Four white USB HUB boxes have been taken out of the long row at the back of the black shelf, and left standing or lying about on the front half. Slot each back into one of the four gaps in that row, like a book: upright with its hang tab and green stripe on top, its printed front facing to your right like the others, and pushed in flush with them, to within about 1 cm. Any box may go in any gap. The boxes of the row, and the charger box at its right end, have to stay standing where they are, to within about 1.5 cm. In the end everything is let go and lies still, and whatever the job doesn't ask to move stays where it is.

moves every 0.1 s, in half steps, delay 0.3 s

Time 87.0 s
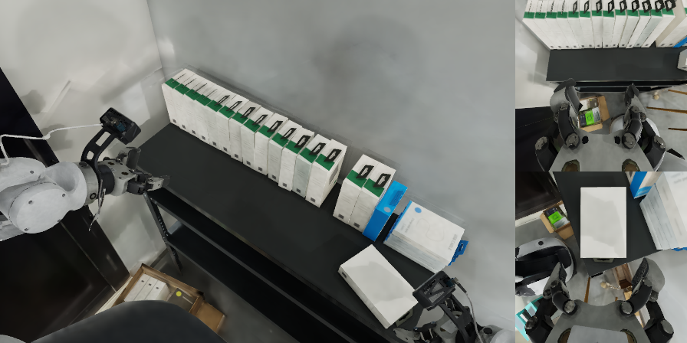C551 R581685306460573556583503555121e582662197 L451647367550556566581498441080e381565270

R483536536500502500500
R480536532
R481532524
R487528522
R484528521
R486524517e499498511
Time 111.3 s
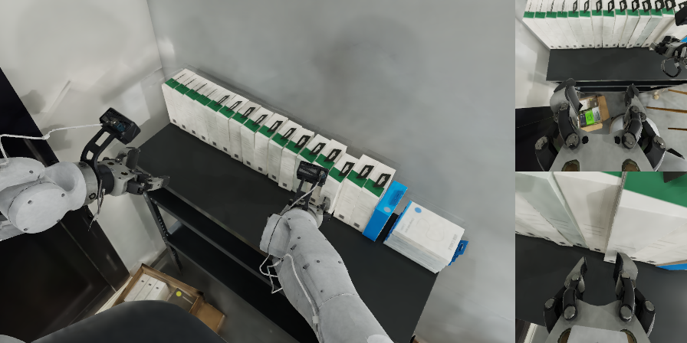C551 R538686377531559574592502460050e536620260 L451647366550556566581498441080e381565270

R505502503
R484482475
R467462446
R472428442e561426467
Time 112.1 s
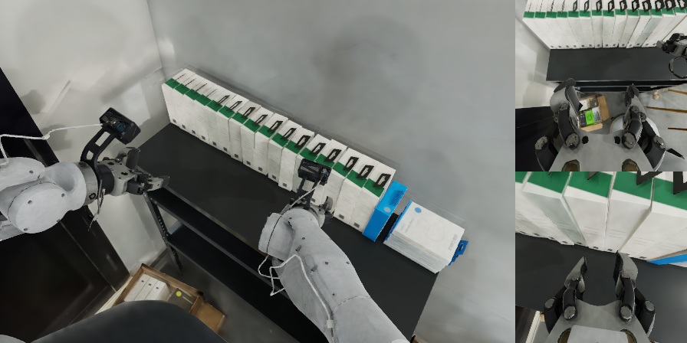C551 R538680374532560574591502459050e541615258 L451647366550556566581498441080e381565270

R497502497
hold
hold
hold
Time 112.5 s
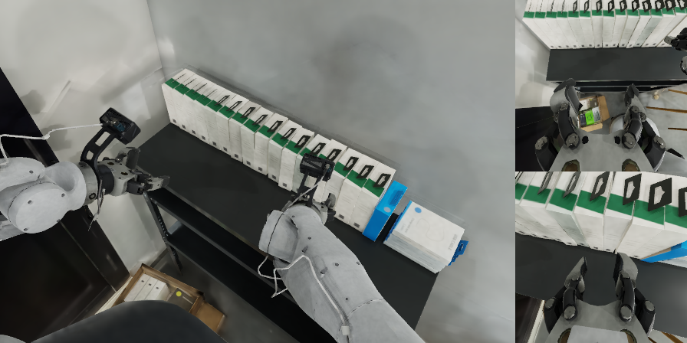C551 R538672370531559574591503460050e545610255 L451647366550556566581498441080e381565270

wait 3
R486478480498502501530
R471458459498502501530
R458440454502498499520
R457442453
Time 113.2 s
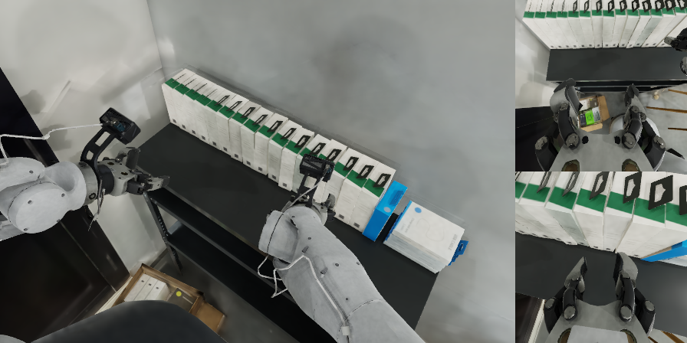C551 R538672370531560574591503459050e545610255 L451647366550556566581498441080e381565270

R462448456
R466452460e488444473
R482472479e484458485
R496484495
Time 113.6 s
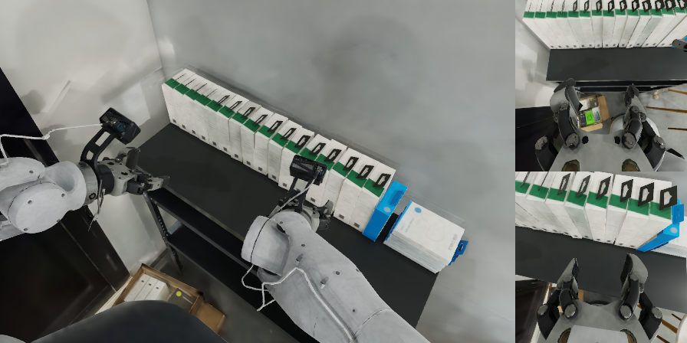C551 R531662360532560573591502458079e548601250 L451647366550556566581498441080e381565270

hold
hold
hold
hold
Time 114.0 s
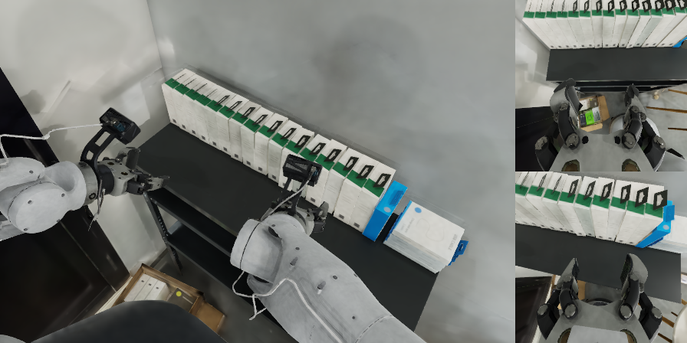C551 R527657356531560573591503459079e547595247 L451647366550556566581498441080e381565270

hold
hold
hold
hold
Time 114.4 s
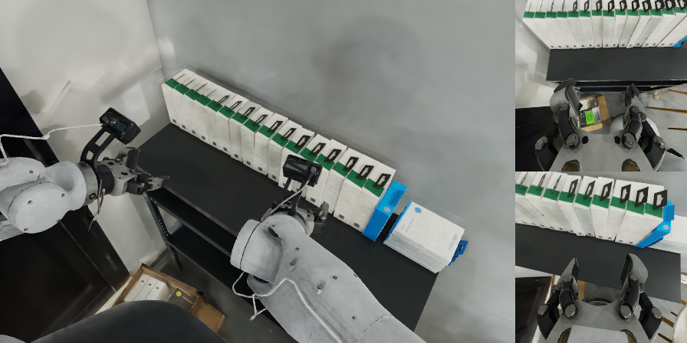C551 R527657356531560573591503459079e546595247 L451647366550556566581498441080e381565270

hold
hold
hold
hold
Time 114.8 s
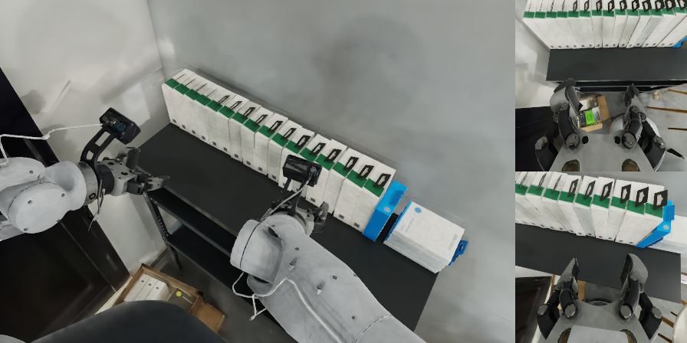C551 R527657356531560573591503459079e546595247 L451647366550556566581498441080e381565270

hold
hold
hold
hold
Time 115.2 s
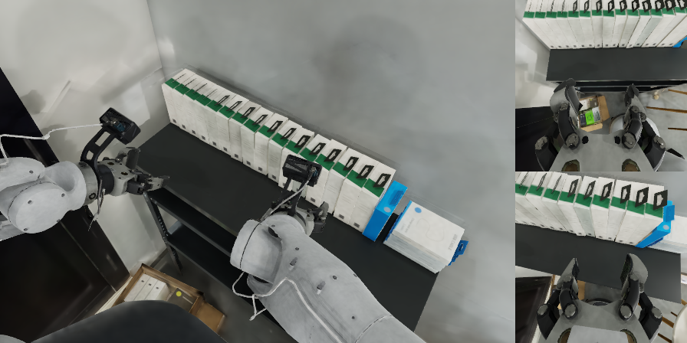C551 R527657356531560573591503459079e546595247 L451647366550556566581498441080e381565270

done
